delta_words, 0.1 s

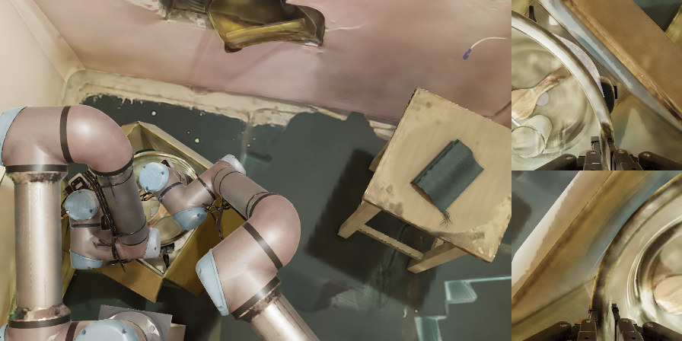R -175 1753 375, 28 96 8, -94 29 -17, 16. L -440 1712 326, -6 98 19, -98 -2 -17, 9. Camera 1369, 0 97 24, 100 0 0

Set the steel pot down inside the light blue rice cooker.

R open 14 L open 17
